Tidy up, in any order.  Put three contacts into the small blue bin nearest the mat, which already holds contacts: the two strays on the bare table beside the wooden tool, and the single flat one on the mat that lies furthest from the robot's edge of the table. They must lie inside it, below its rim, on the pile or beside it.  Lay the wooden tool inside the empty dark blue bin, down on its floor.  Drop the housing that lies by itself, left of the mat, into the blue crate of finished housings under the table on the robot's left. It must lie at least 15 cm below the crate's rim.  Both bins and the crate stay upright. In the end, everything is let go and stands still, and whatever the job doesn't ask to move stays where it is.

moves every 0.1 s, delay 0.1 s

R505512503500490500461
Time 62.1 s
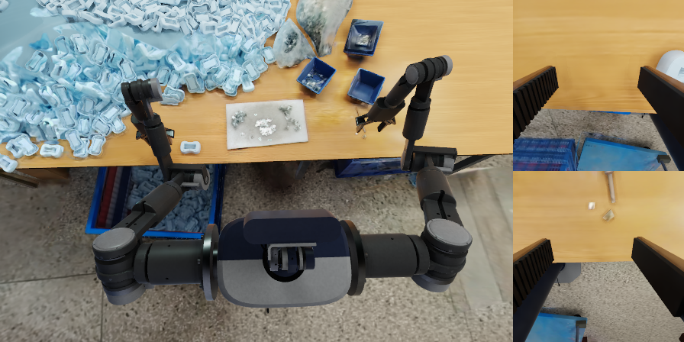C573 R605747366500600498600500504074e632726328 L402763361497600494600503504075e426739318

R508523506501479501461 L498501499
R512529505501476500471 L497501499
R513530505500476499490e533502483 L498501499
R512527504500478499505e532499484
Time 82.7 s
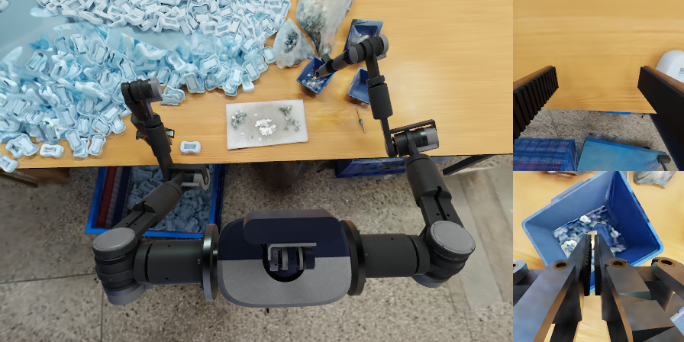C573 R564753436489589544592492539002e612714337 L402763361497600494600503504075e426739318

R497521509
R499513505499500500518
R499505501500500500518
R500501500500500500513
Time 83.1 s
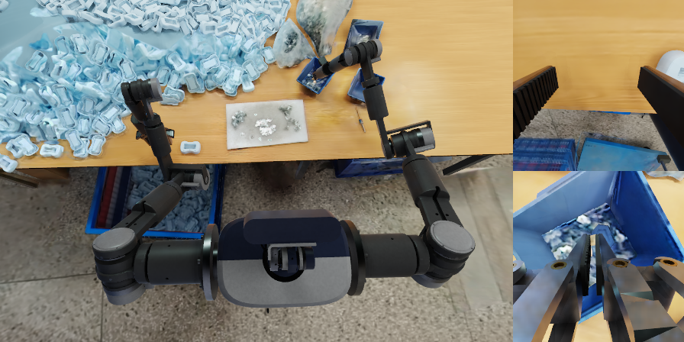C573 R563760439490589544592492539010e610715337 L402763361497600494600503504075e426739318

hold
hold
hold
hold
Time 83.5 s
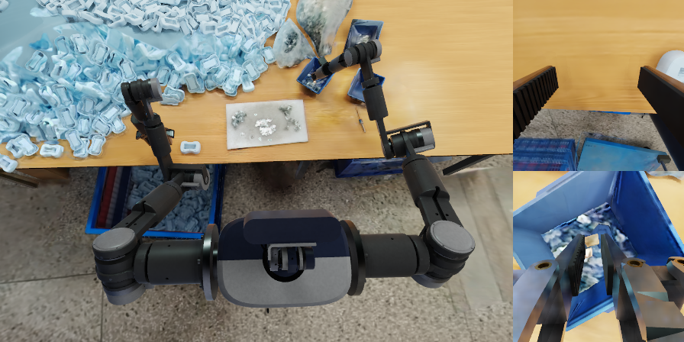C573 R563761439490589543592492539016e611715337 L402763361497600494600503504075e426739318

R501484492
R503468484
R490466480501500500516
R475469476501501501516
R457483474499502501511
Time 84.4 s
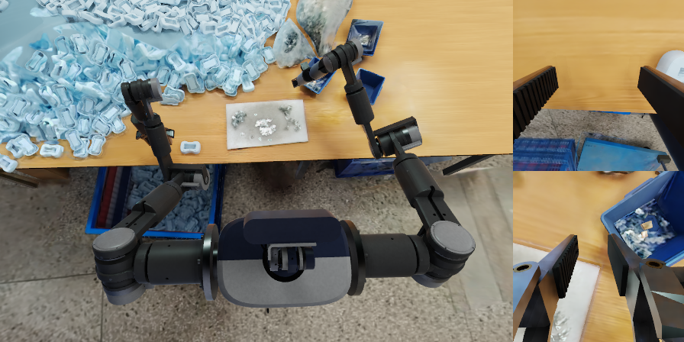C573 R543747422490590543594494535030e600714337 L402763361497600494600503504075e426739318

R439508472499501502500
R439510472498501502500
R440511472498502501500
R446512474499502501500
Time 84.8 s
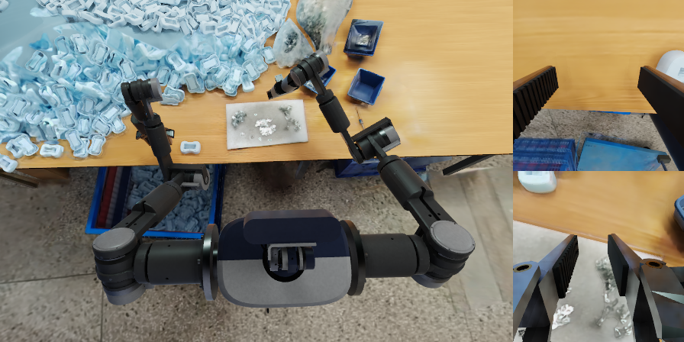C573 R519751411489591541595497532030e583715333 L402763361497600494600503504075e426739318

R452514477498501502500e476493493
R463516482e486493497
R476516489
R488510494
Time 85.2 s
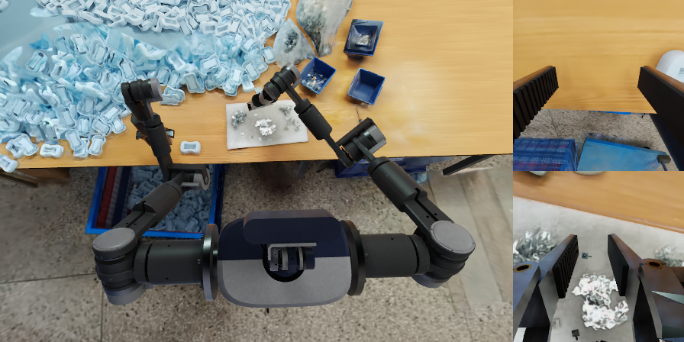C573 R498758401489591539596500529030e572713330 L402763361497600494600503504075e426739318

R496503497
hold
hold
R499501499499488500495
R499502499499475499495
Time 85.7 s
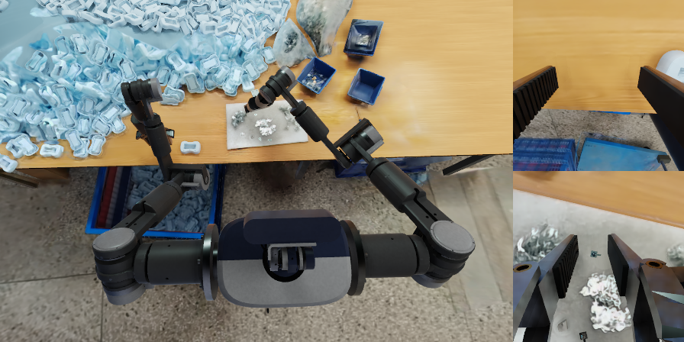C573 R496760400489591539596499530030e571713329 L402763361497600494600503504075e426739318

R504503502499473498493
R504503501499473499493
R503502501499473499494e522491512
R504502502499473499500e519486512
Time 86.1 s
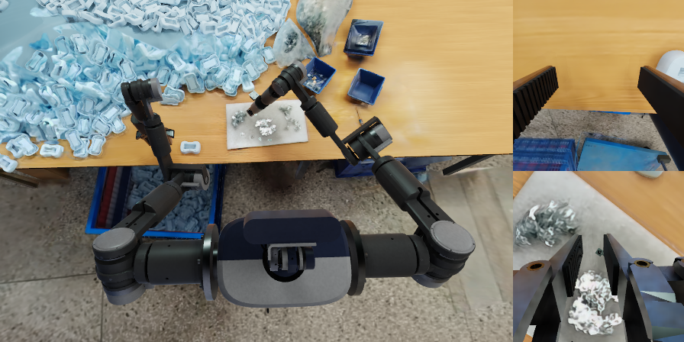C573 R494761397474593527571499570020e578713332 L402763361497600494600503504075e426739318

R505501502500473498500
R504502502500474498500
R502502501499473499500
R501501500498473499500
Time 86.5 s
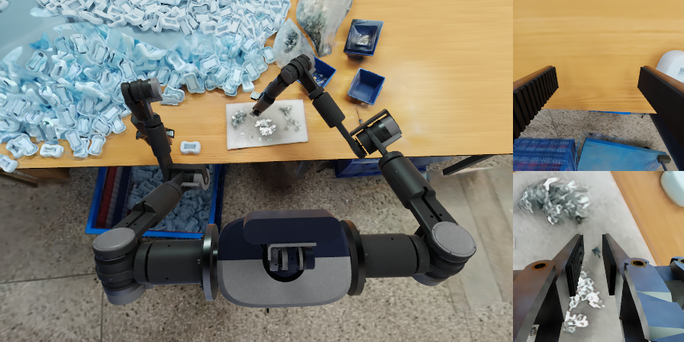C573 R495763397468593516540498592019e582708335 L402763361497600494600503504075e426739318

R501500500498473499500
R500501500499473499500
R499505500499483499500
R499509499499492499500
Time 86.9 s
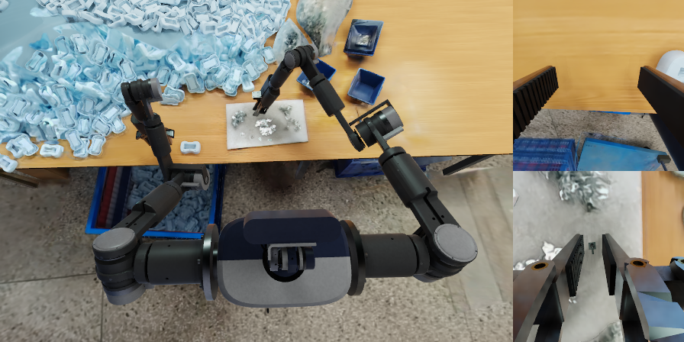C573 R496764398467594499497500600019e577697337 L402763361497600494600503504075e426739318

R499505499500496500500
hold
hold
hold
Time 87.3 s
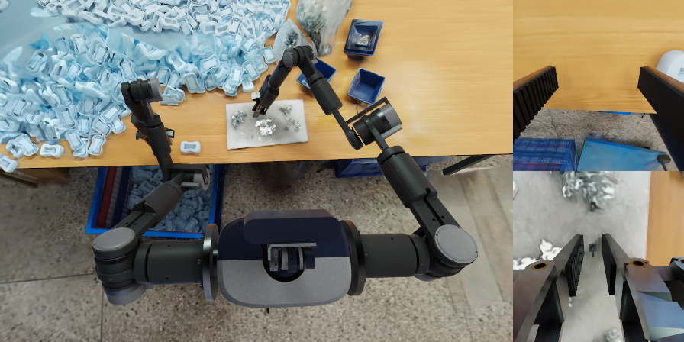C573 R496766397467594496490500600019e574693337 L402763361497600494600503504075e426739318

hold
R499503500
R499505500
R500504499
R500503499
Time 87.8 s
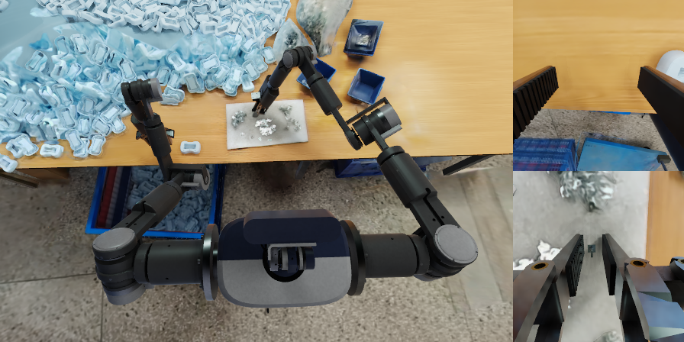C573 R496767398467594496491500600019e574693337 L402763361497600494600503504075e426739318

R500503500
R500503500
R499502500500500500495
R500501500500500500495
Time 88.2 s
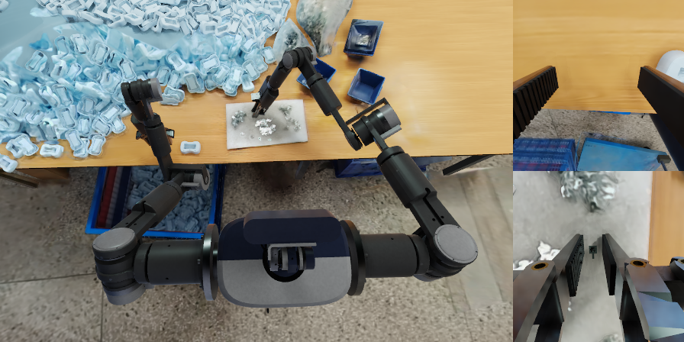C573 R495767398467594496491500600019e574693337 L402763361497600494600503504075e426739318

R500501500500500500495
R500501500500500500495
R500501499500500500495
R501501499500500500495
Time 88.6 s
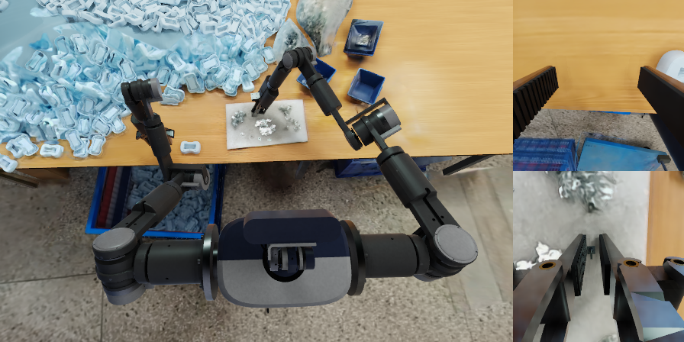C573 R495767398466594497490500600011e574693337 L402763361497600494600503504075e426739318

R501501500500500500495
R500501500500500500495
hold
hold
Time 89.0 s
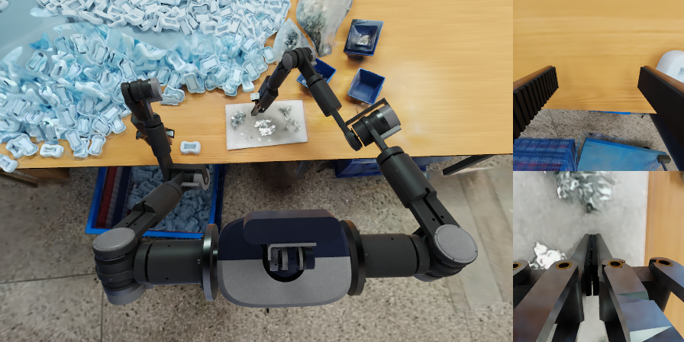C573 R495767398466594497490500600001e574694337 L402763361497600494600503504075e426739318

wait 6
R501494500501500499500
R501488500
R507480504503501498500
R513474507506501497500
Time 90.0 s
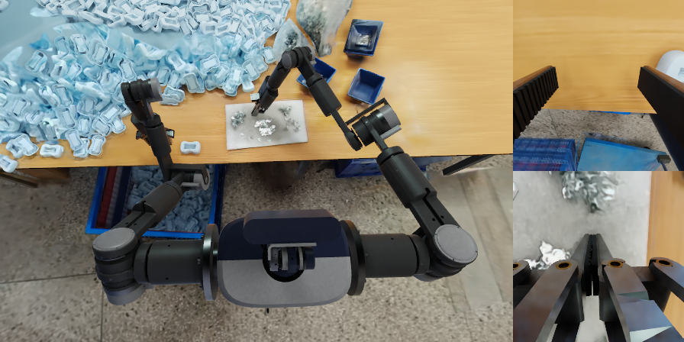C573 R495765397468595497490499600001e575694337 L402763361497600494600503504075e426739318

R524479514507500497500
R533488518506501497500
R536490519506502497500
R536489519506501497500
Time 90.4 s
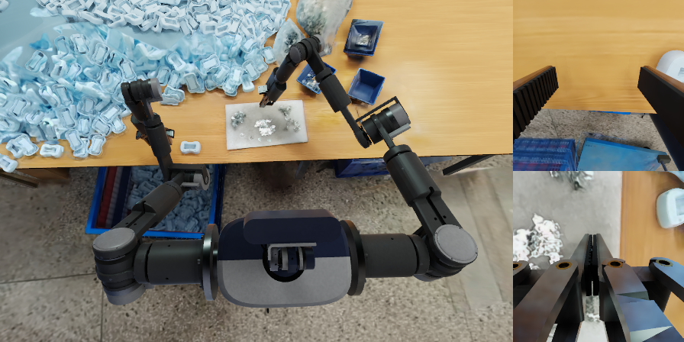C573 R504757402471596505491492599001e582695339 L402763361497600494600503504075e426739318

R538490519506501496500
R537490518506501496500
R537491518506501497500
R537492519506502497500
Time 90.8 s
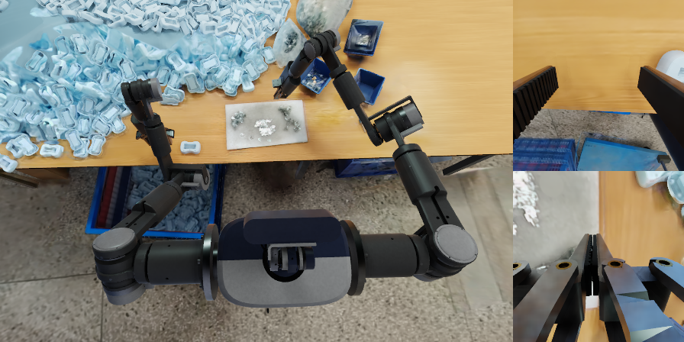C573 R520753410477596515492483598001e593696342 L402763361497600494600503504075e426739318

R538493518506502496500
R538493518506501496500
R537495518506501497500
R539495519506501497500
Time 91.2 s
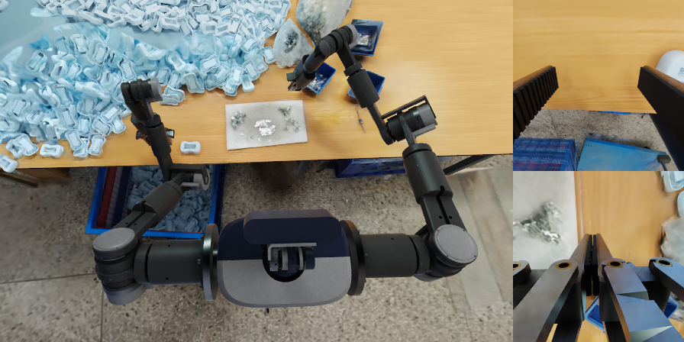C573 R535750418482595524493475597001e603696343 L402763361497600494600503504075e426739318

R538496518506501497500
R538497518506501497500
R538499517505501496500
R539499518505502496500
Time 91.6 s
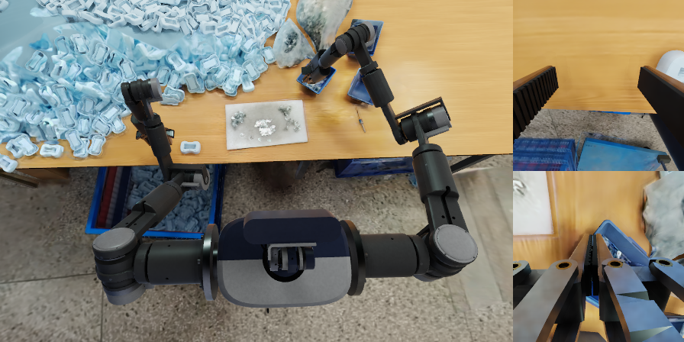C573 R550748426486594532493466594001e613697342 L402763361497600494600503504075e426739318

R534499516505501497500
R531500514505501498500
R518501507503501499500
R506501501
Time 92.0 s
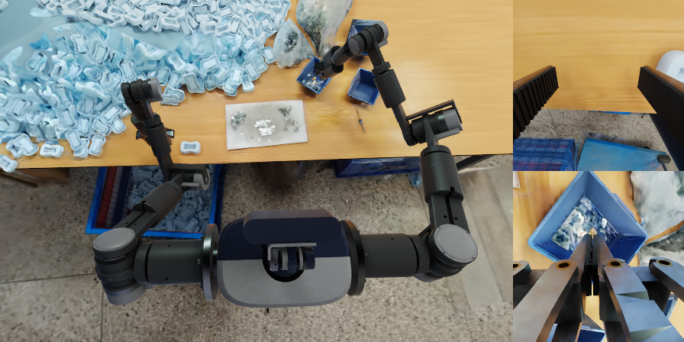C573 R562748433490592539493460592001e621697342 L402763361497600494600503504075e426739318

hold
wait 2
R499509504
R497519507
R496523507
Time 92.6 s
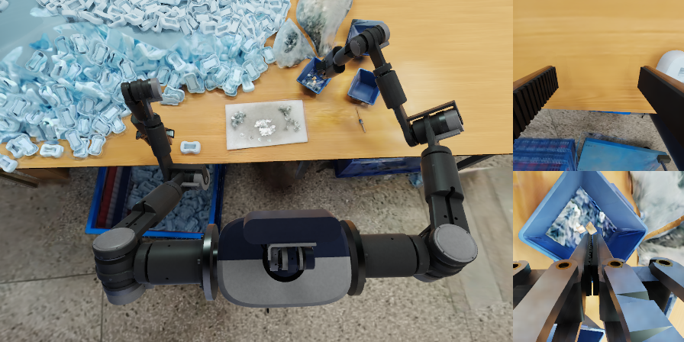C573 R564750435491591540493459591001e621698341 L402763361497600494600503504075e426739318

R496523507
R496523507
R496522507
R498513503499500500512
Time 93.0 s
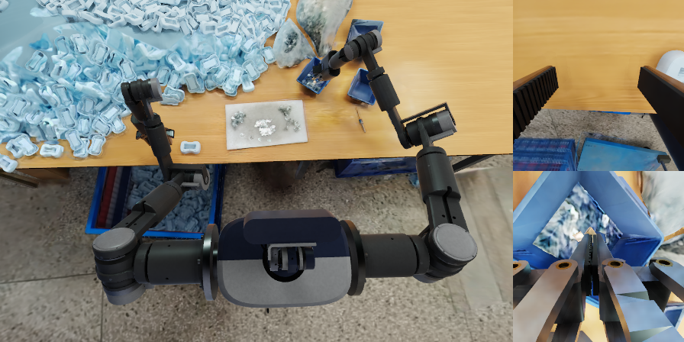C573 R563759438491591540493459591001e619701341 L402763361497600494600503504075e426739318

R499505499499500500512
R499501500500500500510
hold
hold
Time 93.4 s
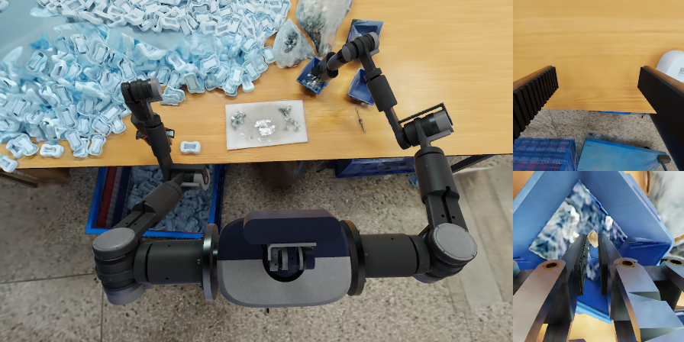C573 R563762439491591539493460591010e617702341 L402763361497600494600503504075e426739318

hold
hold
R502485493
R504469486
R512467481499505500520
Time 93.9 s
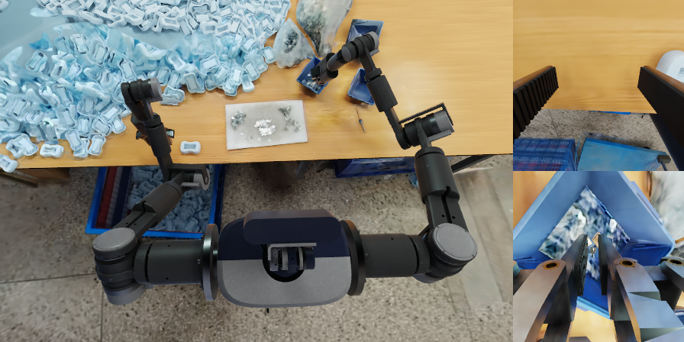C573 R562761437491592538492461592010e618702341 L402763361497600494600503504075e426739318

R518472478498511501520
R524483476496518503513
R528493475494524504500
R527499476493526504500
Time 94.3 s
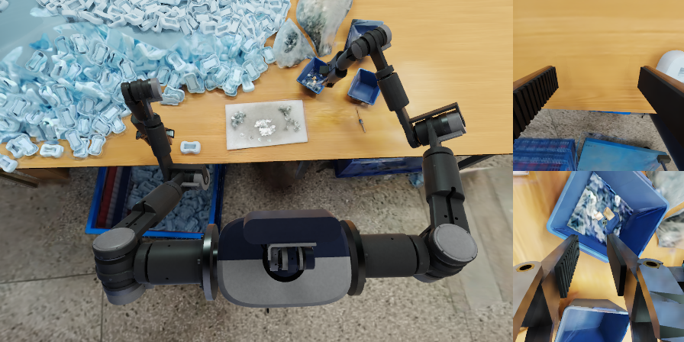C573 R570749426496594535514466593029e625700340 L402763361497600494600503504075e426739318

R527502476493526504500
R527506475493525504500
R530508473493526503500
R533511470493526503500
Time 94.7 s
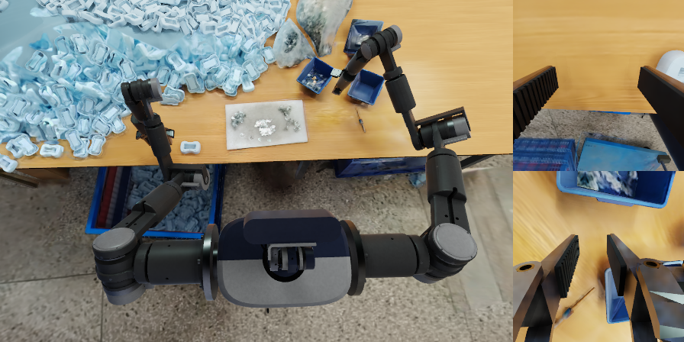C573 R580750416502597526548476585029e629701339 L402763361497600494600503504075e426739318

R534513469493525504500
R535515469493526504500
R534515471493526504500e516521487
R532515471493526504500e514521487
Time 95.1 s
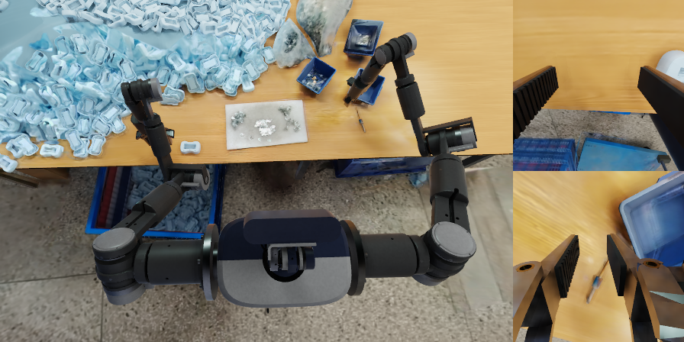C573 R594755403505599514578487561029e636707336 L402763361497600494600503504075e426739318

R530516471492527505500
R528513475493523504500
R524511479494520503500
R514507487497511501500
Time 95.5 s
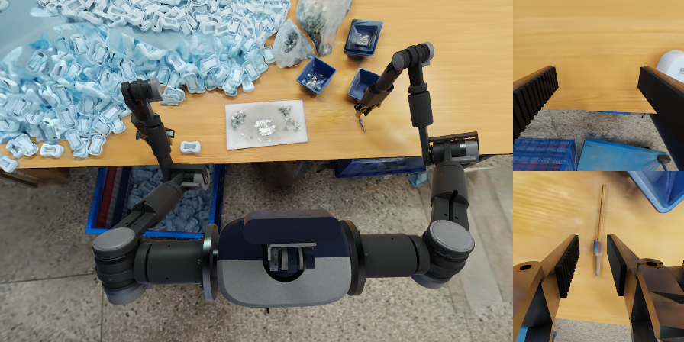C573 R608761391501600501597498524029e643715330 L402763361497600494600503504075e426739318

R505503496
hold
hold
hold
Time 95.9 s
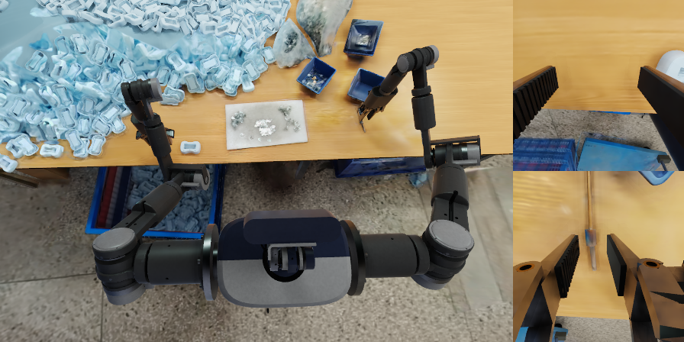C573 R611762389501600500598499518029e645717328 L402763361497600494600503504075e426739318

R499507500
R498515499500498500500
R499516499
R500513499
R500508499
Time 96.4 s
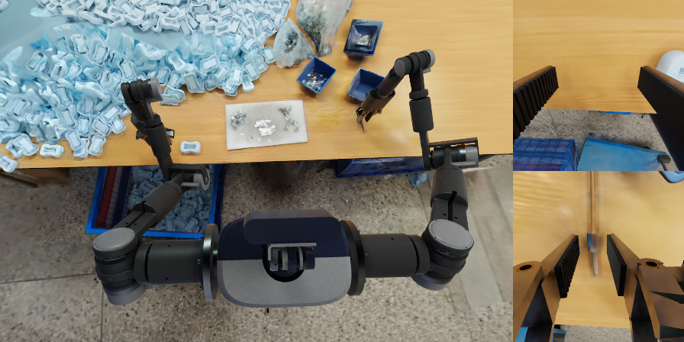C573 R610767389500600500598500519029e645719327 L402763361497600494600503504075e426739318

R500505499
R500503500500500500495
R500501500500500500495
R500500500500500500493
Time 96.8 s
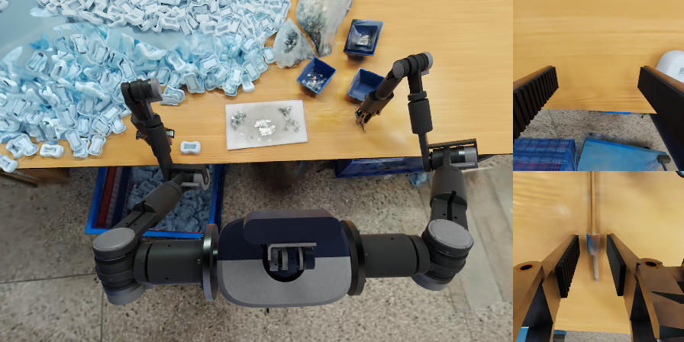C573 R610769388500600499598500519026e645720326 L402763361497600494600503504075e426739318

R500500500500500500493
R501500500500500500493
R500500500500500500493
R500500500500500500494
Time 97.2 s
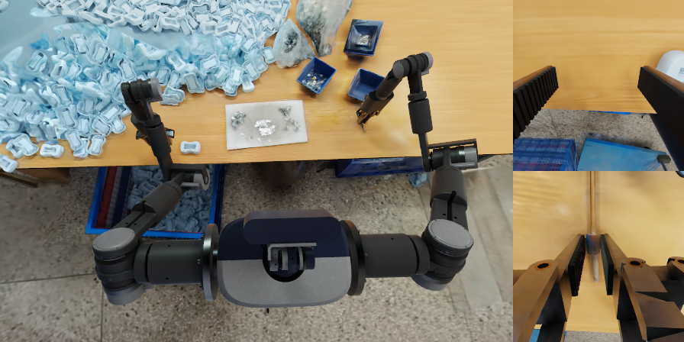C573 R610769388500600499598500519017e645720326 L402763361497600494600503504075e426739318

R500500500500500500494
R500500500500500500495
R500500501500500500495
R500500500500500500495
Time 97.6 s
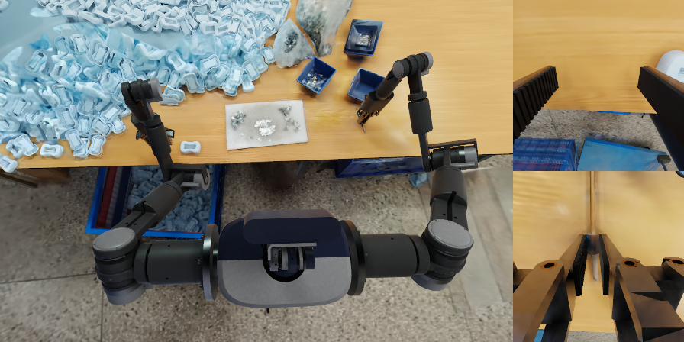C573 R610769388500600499598500519012e645720326 L402763361497600494600503504075e426739318

R500500500500500500507
hold
hold
hold
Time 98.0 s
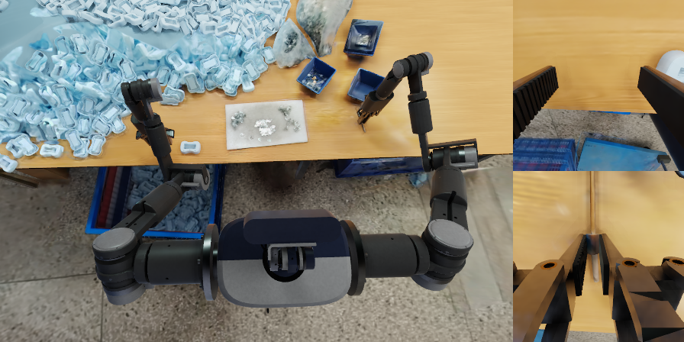C573 R610769388501600500598500519012e645720326 L402763361497600494600503504075e426739318

R496488499
R493476499
R493470500
R493467500
R500467515502499501500
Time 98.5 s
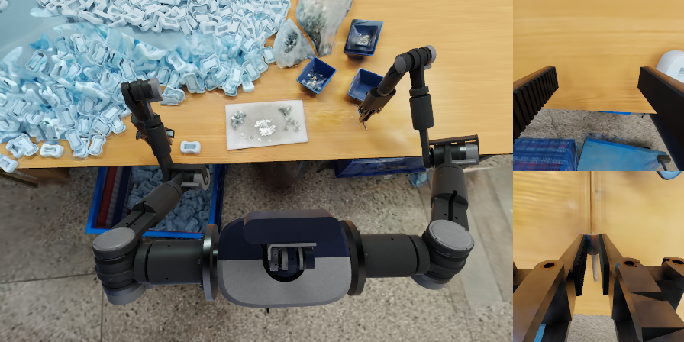C573 R609760387501600498598499519012e644715329 L402763361497600494600503504075e426739318

R506466529503499501500
R511479543505499501500
R513492552506497501500
R514498550505497501500
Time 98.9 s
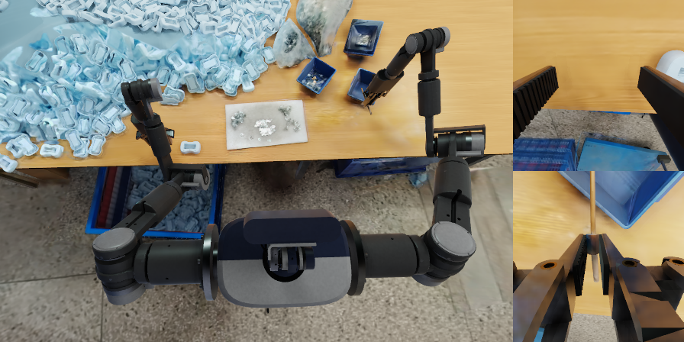C573 R611750402499600505598500522012e641705335 L402763361497600494600503504075e426739318

R513498549504498502500
R509498538503499501500
R506497529503499501500
R502498514
